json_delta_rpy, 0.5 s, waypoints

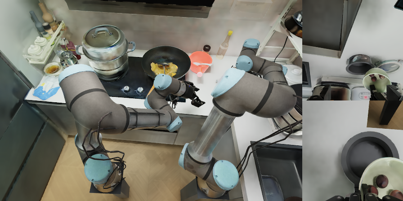R 556 -488 131, -17 -12 -98, -7 99 -11, 5. L 405 -216 221, 19 -76 -62, 97 24 0, 87. Camera -162 49 1031, 55 1 -84, 4 -100 1

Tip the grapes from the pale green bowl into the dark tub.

{"right": {"position": {"x": -22.9, "y": -31.8, "z": 10.8}, "rotation": {"roll": -12.5, "pitch": -13.4, "yaw": 2.9}, "grip": 0.00}, "left": {"rotation": {"roll": 0.0, "pitch": 0.0, "yaw": 0.1}, "grip": 1.00}}
